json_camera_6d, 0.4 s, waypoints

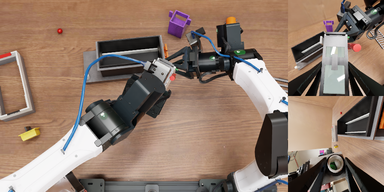R 75 -93 774, -95 5 32, 32 25 92, 44. L 26 -26 709, 34 -38 86, 87 48 -14, 56. Camera 895, 1 -31 -95
{"right": {"position": [0.075, -0.093, 0.774], "rotation": [0.034, -0.968, 0.250, 0.317, 0.247, 0.916], "gripper": 0.044}, "left": {"position": [0.026, -0.026, 0.709], "rotation": [0.357, -0.794, -0.491, 0.869, 0.476, -0.137], "gripper": 0.056}}

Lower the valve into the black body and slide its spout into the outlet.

{"right": {"position": [0.075, -0.091, 0.774], "rotation": [0.034, -0.966, 0.258, 0.319, 0.255, 0.913], "gripper": 0.000}, "left": {"position": [0.026, -0.025, 0.709], "rotation": [0.357, -0.797, -0.488, 0.869, 0.475, -0.140], "gripper": 0.015}}
